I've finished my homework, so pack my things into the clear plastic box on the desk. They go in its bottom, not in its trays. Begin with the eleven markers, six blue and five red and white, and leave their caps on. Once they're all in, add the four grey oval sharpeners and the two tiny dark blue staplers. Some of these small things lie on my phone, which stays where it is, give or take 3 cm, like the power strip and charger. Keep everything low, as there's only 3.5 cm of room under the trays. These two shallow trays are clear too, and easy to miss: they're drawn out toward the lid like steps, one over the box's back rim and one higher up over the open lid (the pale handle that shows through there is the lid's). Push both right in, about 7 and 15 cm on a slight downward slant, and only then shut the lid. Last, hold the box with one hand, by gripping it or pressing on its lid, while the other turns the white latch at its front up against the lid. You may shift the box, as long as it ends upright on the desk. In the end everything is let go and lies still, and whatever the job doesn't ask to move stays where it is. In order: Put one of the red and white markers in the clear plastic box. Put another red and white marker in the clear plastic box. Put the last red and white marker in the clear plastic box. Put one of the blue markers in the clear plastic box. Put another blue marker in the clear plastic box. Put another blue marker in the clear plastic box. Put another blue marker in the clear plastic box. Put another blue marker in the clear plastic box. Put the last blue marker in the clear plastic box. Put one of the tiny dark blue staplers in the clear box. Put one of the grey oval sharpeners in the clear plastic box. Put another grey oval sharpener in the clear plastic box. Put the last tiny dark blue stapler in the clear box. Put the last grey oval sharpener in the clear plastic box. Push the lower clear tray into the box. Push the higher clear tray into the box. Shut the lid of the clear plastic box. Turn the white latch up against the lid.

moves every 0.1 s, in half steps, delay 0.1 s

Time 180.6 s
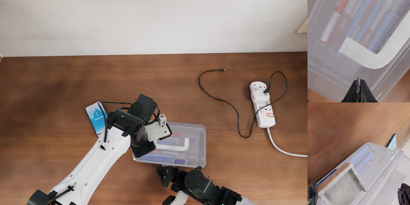C563 R504702283436561547433426507084 L490687302514599508542501409000

R485422513514526507500 L502526496492500502500
R481422527514530509500 L502526496492500502500
R484434537513528509500 L502526496492500502500
R488444541512524507500 L502526496492500502500
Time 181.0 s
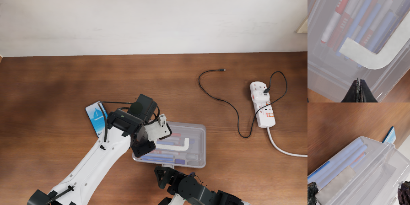C563 R503696282443561554432427511084 L490687303514599509542502409000

R490454541510518505500 L502528494492500502500
R498470538508516502500 L502528494490500503500
R503484524506512500500 L502528492490500503500
R507492518506510498500 L502528494490500503500
